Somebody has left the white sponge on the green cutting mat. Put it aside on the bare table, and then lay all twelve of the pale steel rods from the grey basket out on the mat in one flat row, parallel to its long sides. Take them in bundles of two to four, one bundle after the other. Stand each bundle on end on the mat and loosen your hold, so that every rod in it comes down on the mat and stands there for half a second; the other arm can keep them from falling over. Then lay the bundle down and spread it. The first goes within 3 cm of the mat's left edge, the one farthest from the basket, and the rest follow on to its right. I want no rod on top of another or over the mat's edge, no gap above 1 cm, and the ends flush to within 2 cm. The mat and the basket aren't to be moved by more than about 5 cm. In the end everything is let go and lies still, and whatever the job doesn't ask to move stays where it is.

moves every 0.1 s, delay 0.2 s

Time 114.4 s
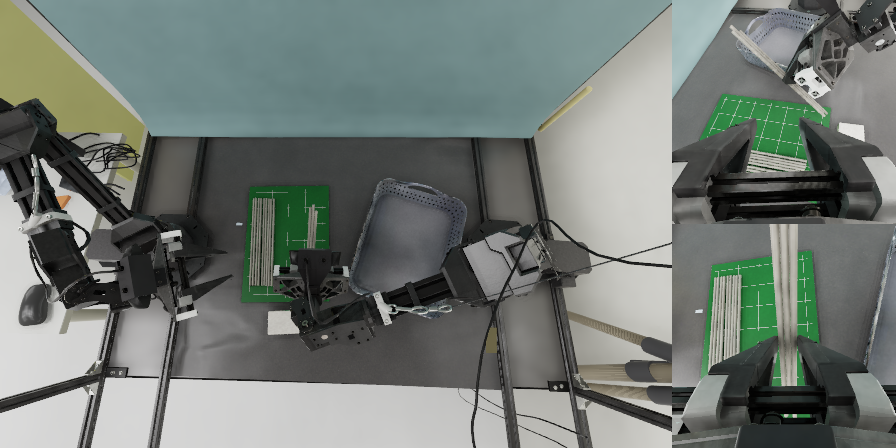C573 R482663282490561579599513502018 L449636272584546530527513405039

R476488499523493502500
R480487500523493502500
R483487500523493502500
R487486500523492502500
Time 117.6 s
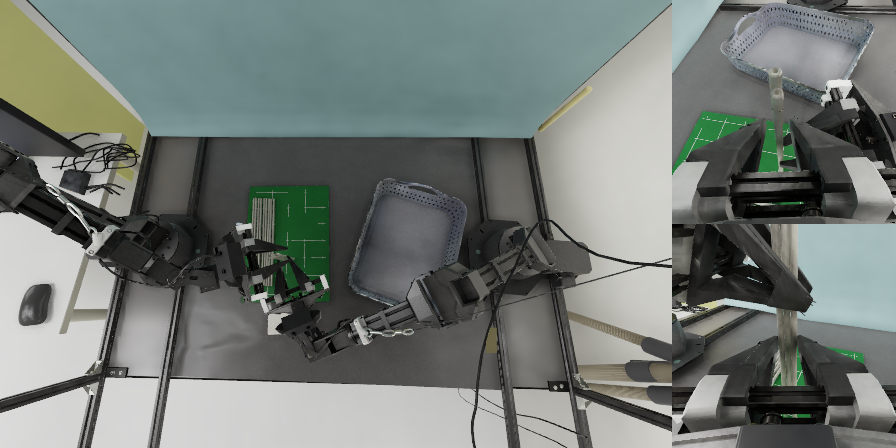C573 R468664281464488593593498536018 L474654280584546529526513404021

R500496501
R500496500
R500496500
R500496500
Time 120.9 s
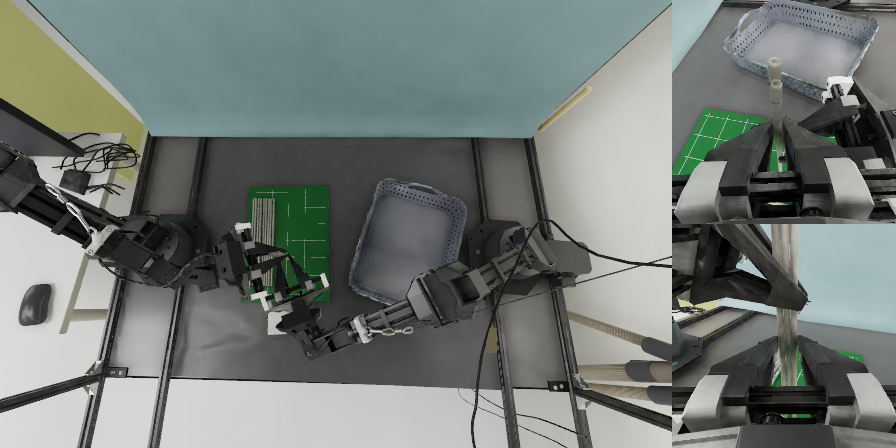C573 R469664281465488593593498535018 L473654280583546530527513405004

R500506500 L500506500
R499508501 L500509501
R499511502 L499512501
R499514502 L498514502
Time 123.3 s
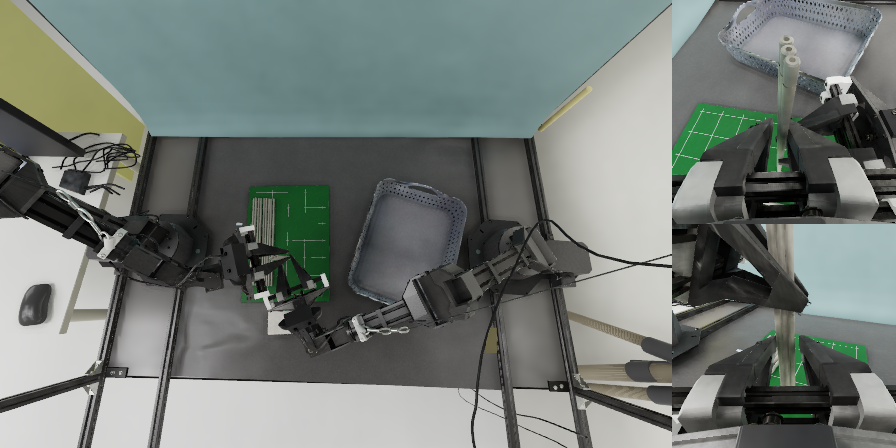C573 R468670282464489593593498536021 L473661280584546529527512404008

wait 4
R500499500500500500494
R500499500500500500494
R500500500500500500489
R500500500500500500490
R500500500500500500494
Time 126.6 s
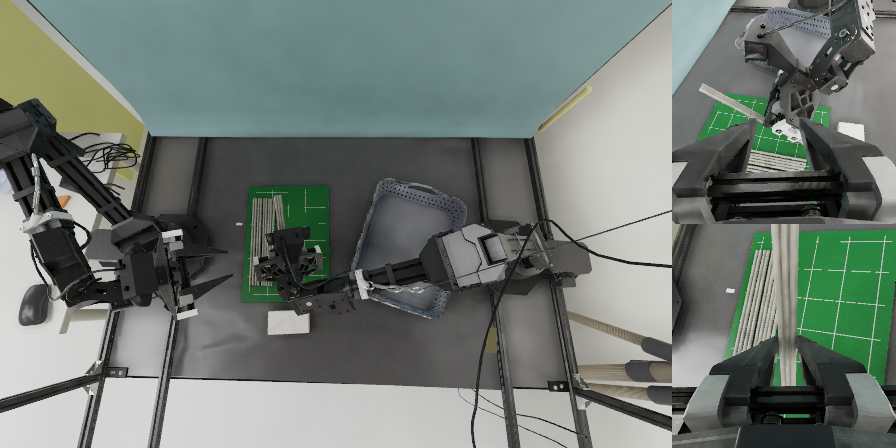C573 R465679292470574560595522520017 L449636272584546530527512404039

R495507507477499502500
R494507506477499502500
R494506505477499503500
R495500502485499503500
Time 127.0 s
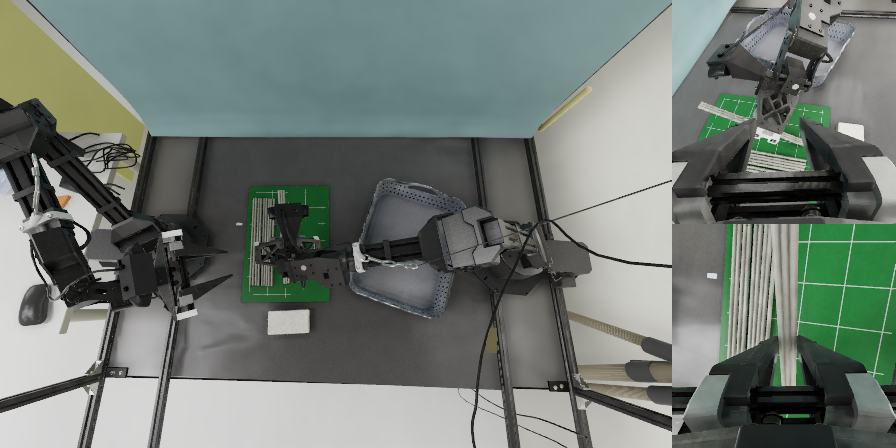C573 R464687295472588538596525513017 L449636272584546529527512404039

R495500500486500503500
R496502497486499502500
R496504496486498502500
R496502499491499502500
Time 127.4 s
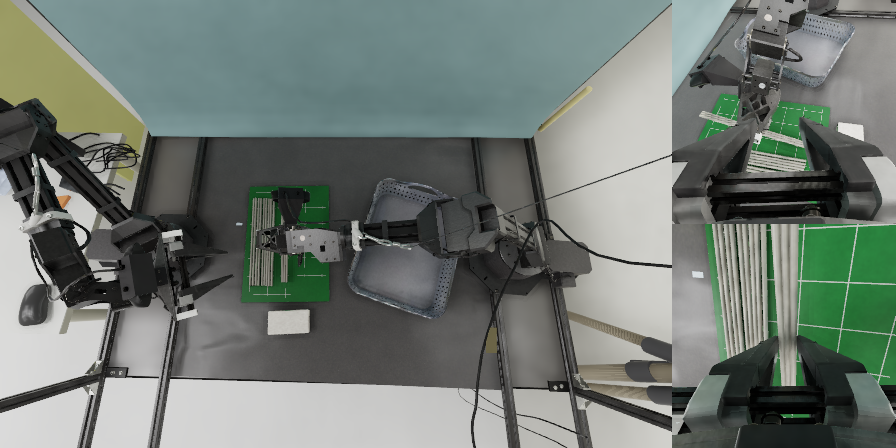C573 R464690296472594520596527506017 L449636272584546529527512404039

R497503499492499501500
R497505498492499501500
R496506497491498501500
R496505497491499502500
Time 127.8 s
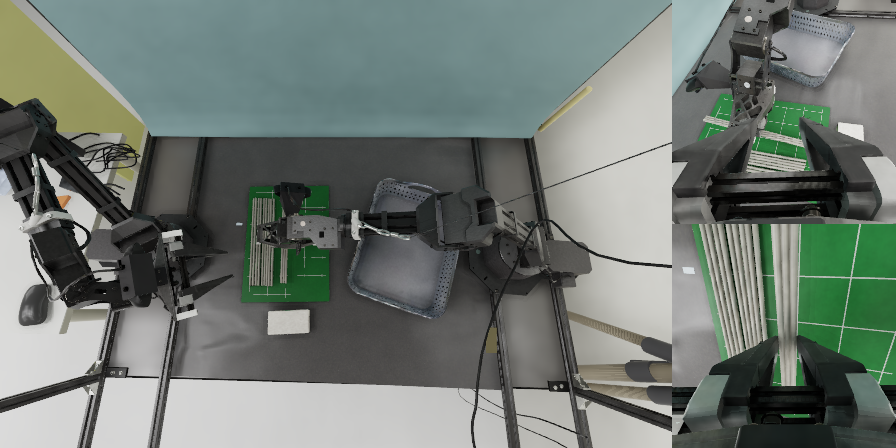C573 R464692297473596510596527502017 L449636272584546529527512404039

R496505497491499502500
R495502498493499502500
R496501497496499501500
R496498496
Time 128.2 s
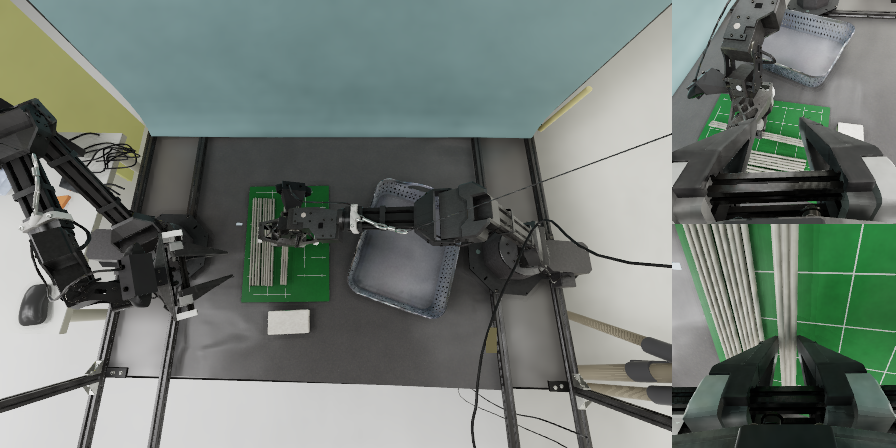C573 R464695297473596500596527500017 L449636272584546529527512404039

R495495497
R495495496
R496495496
R497496496
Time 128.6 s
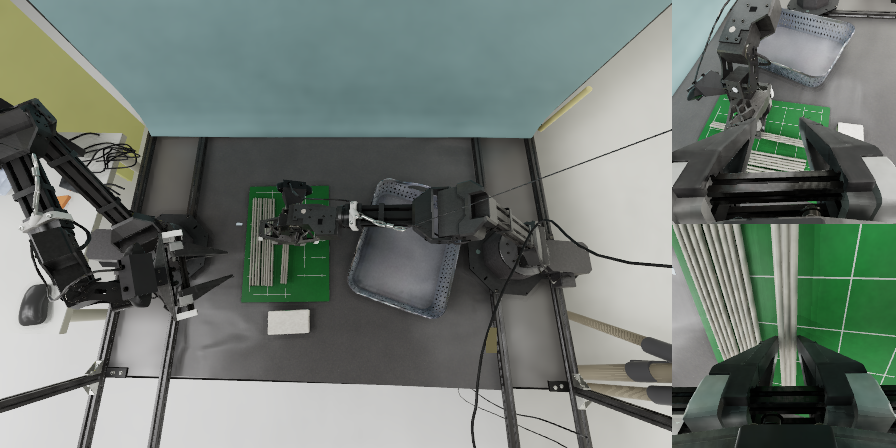C573 R464695297473596499596527499017 L449636272584546529527512404039

R497497497
R498497498
R498498498
R499499498
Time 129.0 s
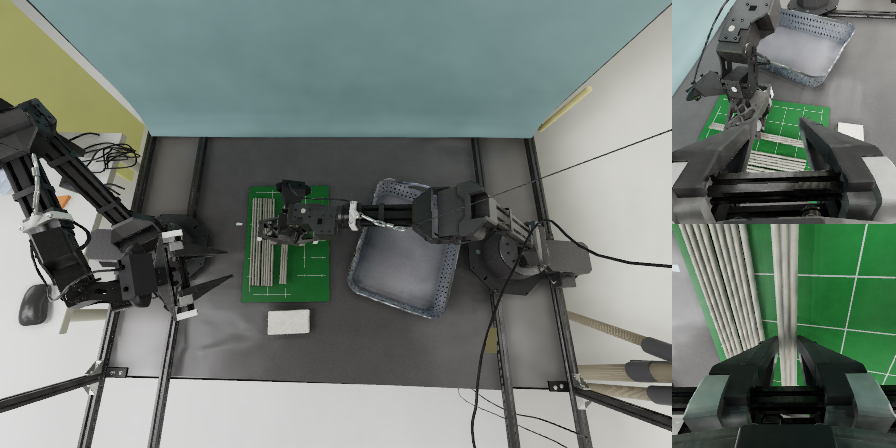C573 R463695297472596499596528499017 L449636272584546529527512404039

R499499498
hold
hold
hold
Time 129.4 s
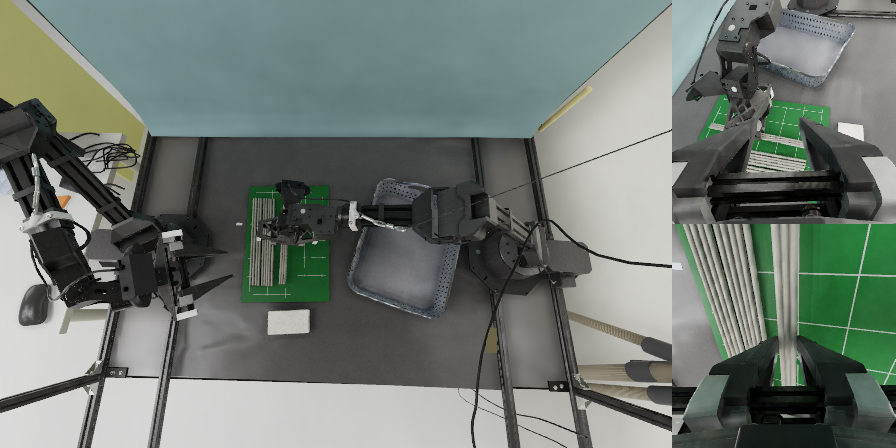C573 R463694296472596499596528500017 L449636272584546529527512404039

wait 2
R497504500
R494507501
R493509501500499500500
R496507501
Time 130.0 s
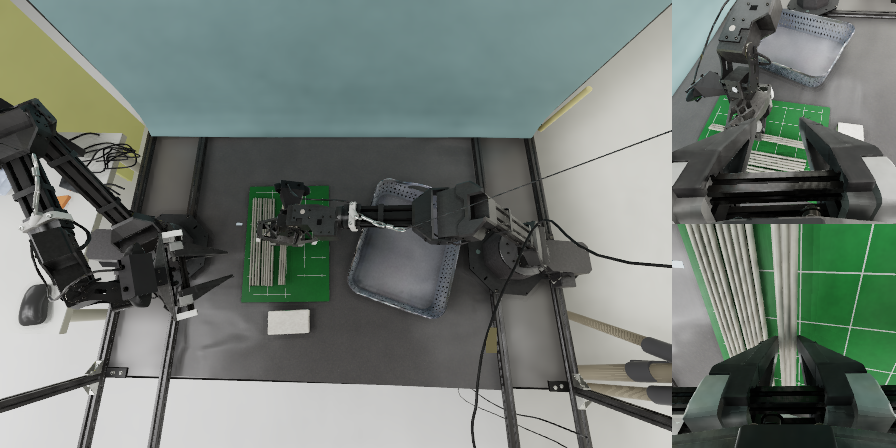C573 R462695296471596499596529500017 L449636272584546529527512404039

R496506500
R496506500
R496508500
R497505500
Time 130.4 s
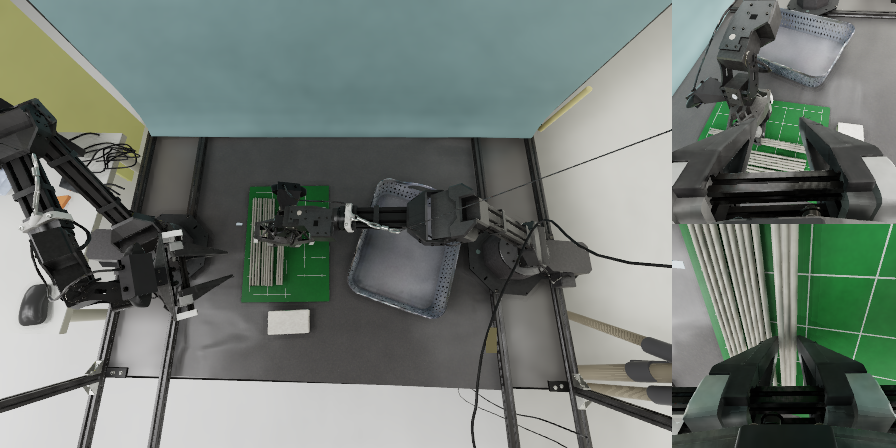C573 R460697296471596499596529501017 L449636272584546529527512404039

R498505501
R497504500
R498504501
R500503500
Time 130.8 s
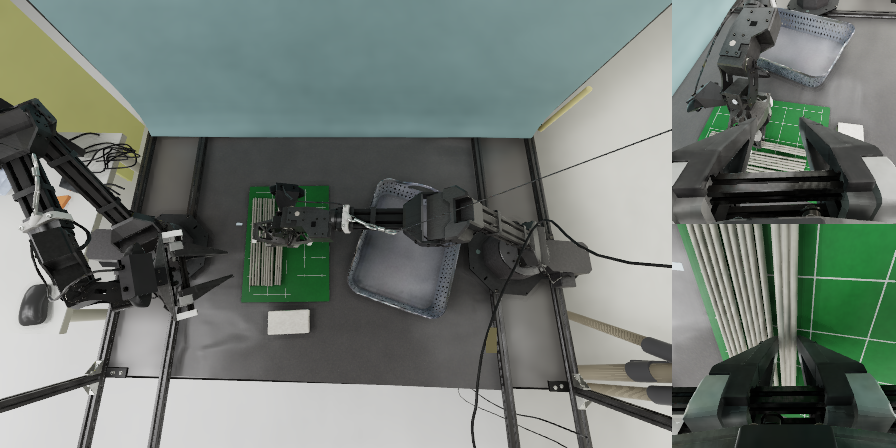C573 R459699296471596499596529501017 L449636272584546529527512404039

R501502500
hold
hold
hold
R501502501
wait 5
R498500500501500500514
R497499500501500500506
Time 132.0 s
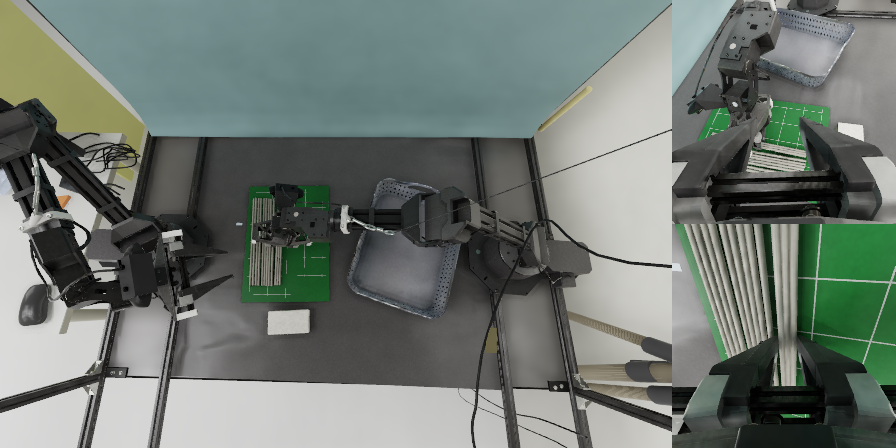C573 R458699296471596498596529501017 L449636272584546529527512404039

R497499500500500500508
R496500500
R497494500
R499489499
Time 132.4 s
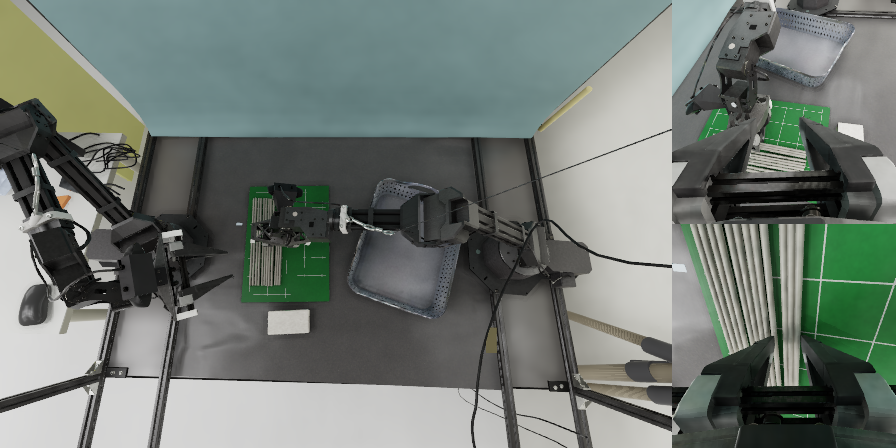C573 R457699297471596499596529501027 L449636272584546529527512404039

R502473501500500503537
R506461501500500506537
R510443510500500509524
R513433519500500510506
